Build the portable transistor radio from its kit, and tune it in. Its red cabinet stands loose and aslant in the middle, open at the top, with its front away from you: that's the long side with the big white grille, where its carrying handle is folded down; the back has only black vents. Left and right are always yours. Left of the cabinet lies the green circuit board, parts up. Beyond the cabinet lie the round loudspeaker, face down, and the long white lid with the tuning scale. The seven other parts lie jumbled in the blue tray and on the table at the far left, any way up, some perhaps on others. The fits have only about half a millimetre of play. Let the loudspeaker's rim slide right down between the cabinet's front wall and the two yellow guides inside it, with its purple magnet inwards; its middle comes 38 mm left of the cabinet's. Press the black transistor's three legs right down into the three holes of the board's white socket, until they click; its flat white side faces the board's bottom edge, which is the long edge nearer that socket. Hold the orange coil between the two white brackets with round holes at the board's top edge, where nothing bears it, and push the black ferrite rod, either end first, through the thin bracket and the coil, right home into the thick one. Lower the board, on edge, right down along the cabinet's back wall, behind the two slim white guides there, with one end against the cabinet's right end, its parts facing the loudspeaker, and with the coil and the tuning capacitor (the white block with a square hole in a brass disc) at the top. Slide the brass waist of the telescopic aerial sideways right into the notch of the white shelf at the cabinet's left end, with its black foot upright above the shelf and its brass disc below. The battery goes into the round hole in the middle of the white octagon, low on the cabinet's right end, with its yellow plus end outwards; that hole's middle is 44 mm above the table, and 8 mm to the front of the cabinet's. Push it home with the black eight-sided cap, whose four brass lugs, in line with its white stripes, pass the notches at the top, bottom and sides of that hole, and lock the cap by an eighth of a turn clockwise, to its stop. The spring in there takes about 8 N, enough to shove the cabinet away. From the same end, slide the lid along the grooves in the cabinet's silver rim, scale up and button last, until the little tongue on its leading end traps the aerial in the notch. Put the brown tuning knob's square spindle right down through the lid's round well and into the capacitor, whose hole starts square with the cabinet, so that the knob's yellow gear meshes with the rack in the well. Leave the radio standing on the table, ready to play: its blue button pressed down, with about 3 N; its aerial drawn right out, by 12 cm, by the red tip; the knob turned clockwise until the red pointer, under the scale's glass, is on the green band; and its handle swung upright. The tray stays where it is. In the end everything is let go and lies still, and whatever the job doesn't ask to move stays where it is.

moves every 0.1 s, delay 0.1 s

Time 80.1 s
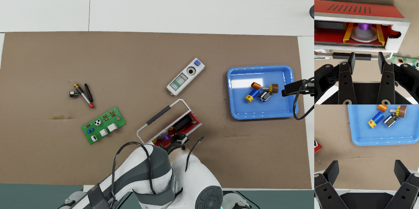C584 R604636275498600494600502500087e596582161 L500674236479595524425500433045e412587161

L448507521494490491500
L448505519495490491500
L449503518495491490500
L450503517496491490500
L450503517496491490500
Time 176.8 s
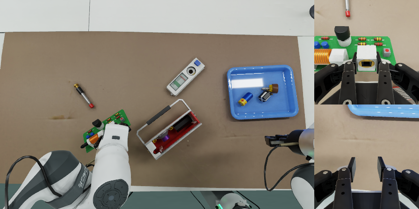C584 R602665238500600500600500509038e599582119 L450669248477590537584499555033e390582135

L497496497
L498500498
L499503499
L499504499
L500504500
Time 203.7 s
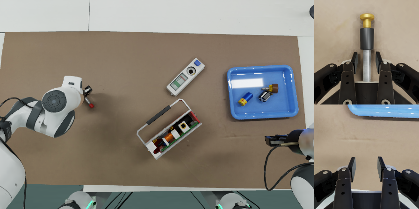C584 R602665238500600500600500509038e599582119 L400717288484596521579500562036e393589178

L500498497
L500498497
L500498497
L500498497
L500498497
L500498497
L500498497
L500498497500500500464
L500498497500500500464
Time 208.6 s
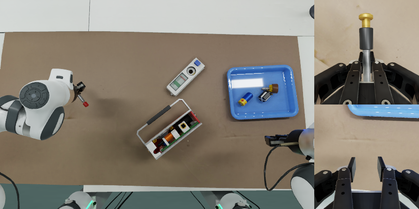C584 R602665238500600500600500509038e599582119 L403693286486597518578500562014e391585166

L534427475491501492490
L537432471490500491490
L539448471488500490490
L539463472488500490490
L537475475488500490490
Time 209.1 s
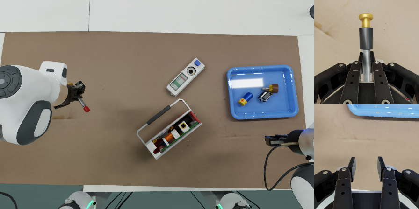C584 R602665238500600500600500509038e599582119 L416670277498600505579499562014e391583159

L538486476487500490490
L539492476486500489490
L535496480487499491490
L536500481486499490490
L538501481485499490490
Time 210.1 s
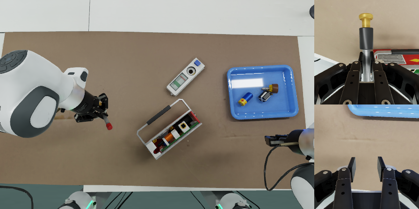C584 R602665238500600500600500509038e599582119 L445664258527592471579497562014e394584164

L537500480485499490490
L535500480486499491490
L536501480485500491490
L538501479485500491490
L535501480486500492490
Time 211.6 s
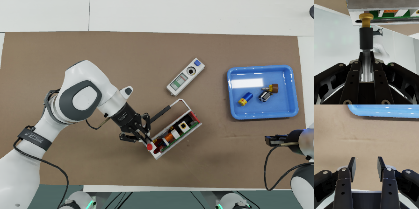C584 R602665238500600500600500509038e599582119 L488662234558546433577495563014e401590178

L517505484490500496490
L515504486491500497490
L514503486491500497490
L513504486492500498490
L512505487493500498490
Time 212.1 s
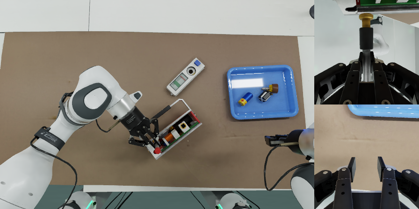C584 R602665238500600500600500509038e599582119 L495661230561535429577495563014e403592181

L510505489494500499490
L508505489494500499490
L508505490494500500490
L508505489494500500490
L506505491495500500490
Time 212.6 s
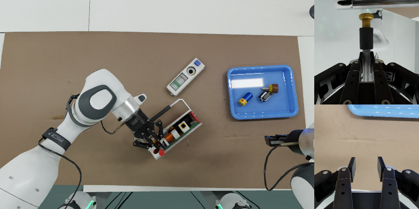C584 R602665238500600500600500509038e599582119 L499661227562529427577495564014e404593182

L504505492496500501490
L501505493496500502490
L500505494497500502490
L500505494497500502490
L500505494497500502490
L500504495497500502490
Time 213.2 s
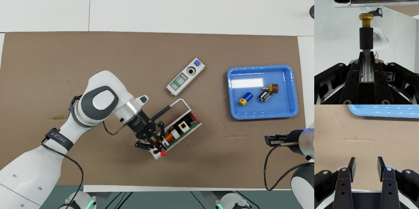C584 R602665238500600500600500509038e599582119 L500662226562527426577495563014e405593183

L500503497498499502490
hold
hold
hold
hold
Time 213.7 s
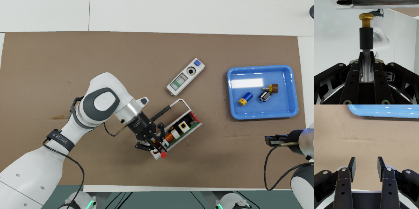C584 R602665238500600500600500509038e599582119 L500663225562526426577497564014e405594183

hold
hold
hold
hold
hold
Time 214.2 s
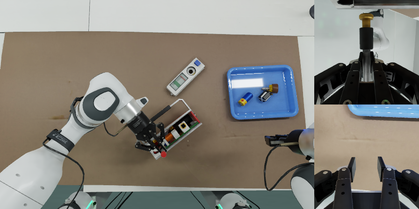C584 R602665238500600500600500509038e599582119 L500663225562526426577498564014e405594183

hold
L499505501
L499511501
L498518502
L498523502
L499522501
L498523501500500499490
L498522501
L498520501
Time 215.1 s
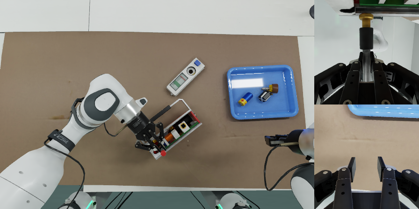C584 R602665238500600500600500509038e599582119 L500667225563526427576500565014e405594183

L498517500
L497514499502501498490
L495512498502501498490
L493511496502501498490
L493510495503501498490
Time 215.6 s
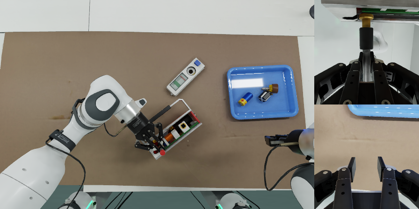C584 R602665238500600500600500509038e599582119 L499669225563525427575502566014e405594184

L493509496503502498490
L495508496503502498490
L495507497503502498490
L495506497503502498490
L495506497503502498490
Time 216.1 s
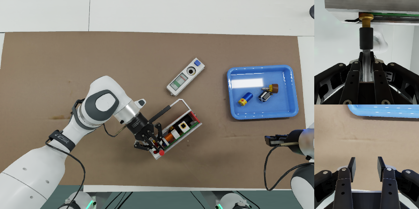C584 R602665238500600500600500509038e599582119 L499670225563525427575501566014e405594184

L495506497503501498490
L496505498
L497504499
L498502500
hold
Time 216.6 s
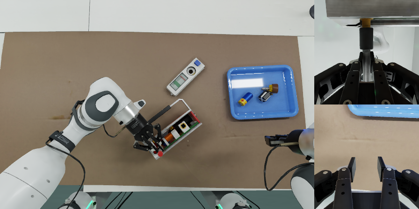C584 R602665238500600500600500509038e599582119 L498672224563525427576498565014e405594184

hold
hold
hold
hold
hold
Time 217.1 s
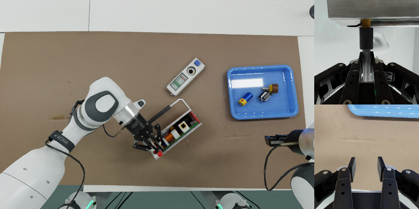C584 R602665238500600500600500509038e599582119 L498672224563526427576498565014e405594184

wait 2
L498500498
L497500497
L495500495
L494499494
L493499494
L493499493
L492499493
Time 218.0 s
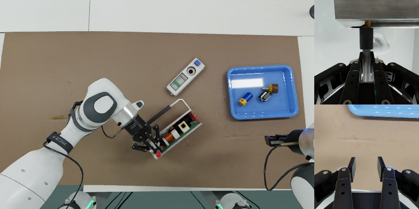C584 R602665238500600500600500509038e599582119 L496672223563526427576498565014e404593183

L491498492
L490498492
L490498492
L493498494
L495498496
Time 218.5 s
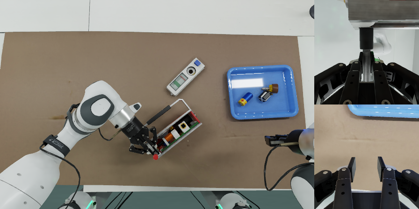C584 R602665238500600500600500509038e599582119 L493672221563526427576499565014e403592181

L497498498
L498498498
L498498499
L498498499
L498498499
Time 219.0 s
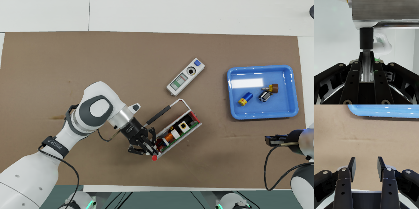C584 R602665238500600500600500509038e599582119 L493672220563526427576498565014e403592180

L498498499
L499498499
L499498499
L499498499
L499498499
L499498499
L500498498
L500498498
L501498498
L501498498
R499510511503507499500 L501498498499501500516
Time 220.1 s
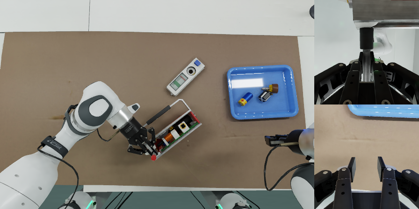C584 R602665238500600500600500509038e599582120 L492672221563526427576498565014e403592180

R498521521505514498500 L501498499499501500516
R498522520504514498500 L501498499499501500516
R497530522504517498500 L503503503501499501507
R497534526505520497500 L504507506502498502500
R498527520505516497500 L504508506501498502500
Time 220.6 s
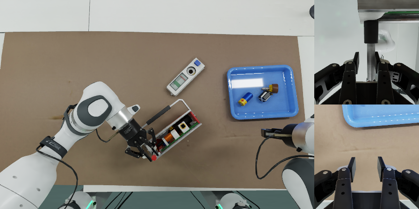C584 R601671245501600505600499495038e599581124 L491670219562524425577498563030e403591180

R499530522505518496500 L504508506
R501531524506520496500 L504507504
R503525519505517496500 L503506503
R503529521505518496500 L495502510
R504531525506520495500 L487498517
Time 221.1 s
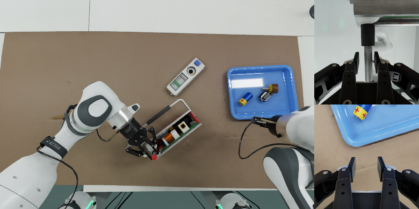C584 R599681255504599512596500472038e596580134 L492671220563526427576498565030e402591180

R505525520505516495500 L487497517
R504529522505517494517 L483491522
R504531525506519494517 L480487524
R505524521505516495516 L484488520
R503524522505515496500 L488477514498499501500
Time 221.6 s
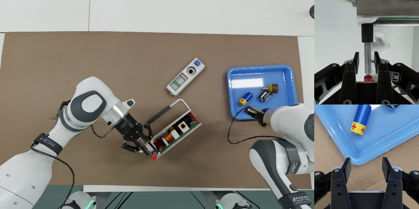C584 R598690263510598517588499453054e595579143 L488669225564527428575498566030e402591180

R504523523505515496500 L493467507497496503500
R504522526506516495500 L495457501497494504500
R503525528506517495500 L495447496497490505500
R502528531506518496500 L495440493497487506500
R501526529506517496500 L495444492497485505500
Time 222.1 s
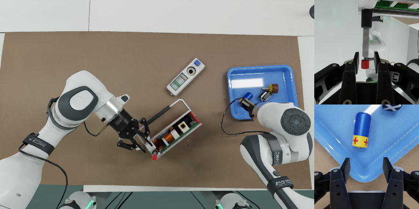C584 R598699270517597520577500436055e594580154 L486659228566530431571505570030e399589176

R502518522504511497500 L495455490497481506500
R502510515503506498500 L495465489496478508500
R503503509502503498500 L496478488495476509500
R504498506502502498500 L496486487494475510500
R504497504502501498500 L496491486495475510500
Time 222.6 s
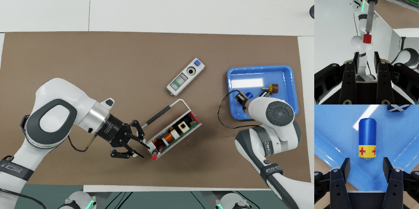C584 R597705276520596520569501428055e594582163 L485646227575538446553515583030e393583159

R504497503 L497494485495475510500
R503498502 L498495485495475510500
R502499501 L498495485495475510500
L497495485495475510500
L496495485496475510500
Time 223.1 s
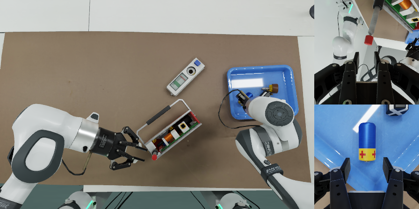C584 R598704277522595522569501427055e594582163 L484646225581549466523527594030e387581140

L495496486496475510506
L495497486496475511506
L493501487496475511505
L492505487497475512500
L490514488497476513500
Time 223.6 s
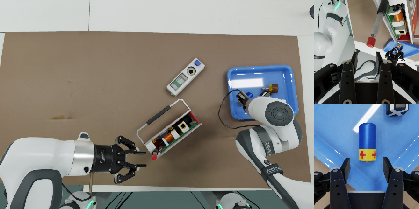C584 R598704277522595522569501427055e594582163 L484645222580559488490533594036e384584123

L489522488497476514500
L488534490498480513500
L488543492498483511500
L488545494499486509500
L490547496499489507500
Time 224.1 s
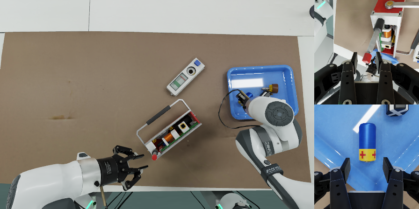C584 R598704277522595522569501427055e594582163 L483655219571570504461534586036e385588111

L493546497499492504500
L496545497499494502500
L498547498499495502500
L501549499499496501500
L503549499500498501500
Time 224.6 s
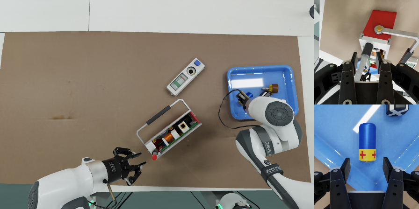C584 R598704277522595522569501427055e594582163 L480673218565575511450532580036e387588111

L504551499500498501500
L505552499499499501500
L506549498499499501500
L507537499
L507532499
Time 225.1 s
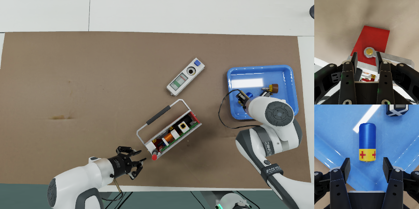C584 R598704277522595522569501427055e594582163 L479691218562577514444531577036e391585120

L508526499500501500500
L508523499
L509520498500500500500
L510517499
L510514499
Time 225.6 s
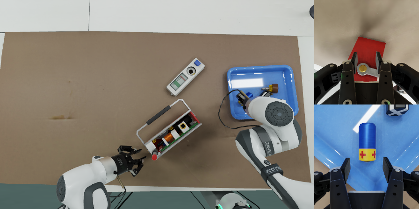C584 R598704277522595522569501427055e594582163 L478699217561578515443530576036e393583127

L511512500
L511511500
L511511500
L511510500500501499500
L511507501
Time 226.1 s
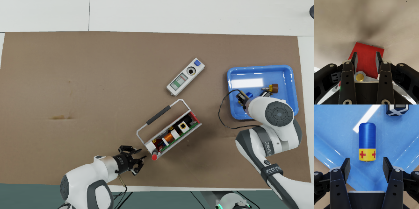C584 R598704277522595522569501427055e594582163 L478704217560579515442530576036e395582131

L512504501
L512501501
L511500500501502498500
L511500500501502498500
L510500500501502498500
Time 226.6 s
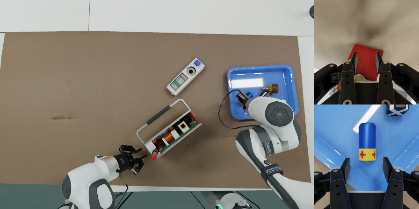C584 R598704277522595522569501427055e594582163 L478705217560579515441530575036e396582133

L509501500
L506501501
L503501501
hold
hold
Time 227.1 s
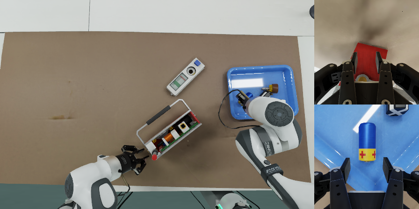C584 R598704277522595522569501427055e594582163 L481705217561578514443530577036e396582134

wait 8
R501508501
R503515503
R503516503
R504519505
R503520507
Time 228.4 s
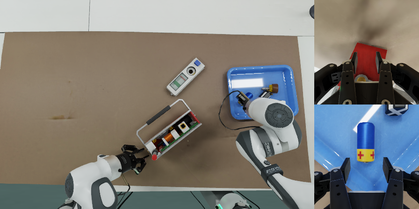C584 R599706276522595522569501428055e594582163 L480705217561578514443530576036e397582135

R503521508
R502518508
R502517508
R502516509
R502516509
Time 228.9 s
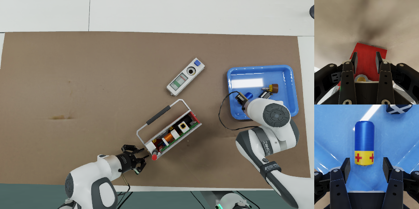C584 R600710276522595522570501428055e595583166 L480705217561578514443530576036e397582135

R502516510
R502515510
R502512509
R501510509
R501508509
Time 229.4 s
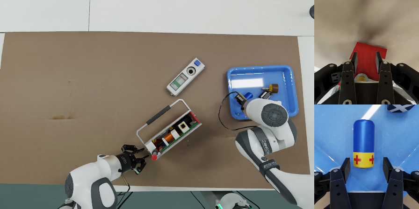C584 R601713277522595522570501428055e595584168 L481705218561578515443530577036e396582135

R501507509
R501507509
R501506509
R501505508
R501503506
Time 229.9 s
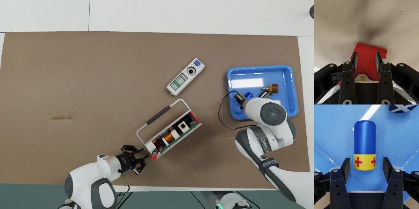C584 R601714278522595522569501428055e595585170 L480705217561578515443530577036e396582134

R501501503
hold
R501498498
R501497497
R501498497
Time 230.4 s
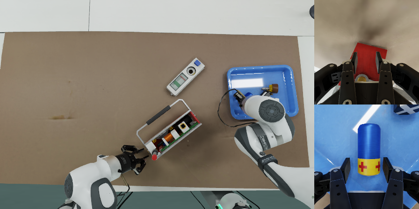C584 R601715280522595522569501427055e595585172 L480705217561578515443530577036e396582134

R501498497
R500498497
R500498497
R499498497
R499498497
R499498497500500500460
R499498497500500500460
R499498497500500500460
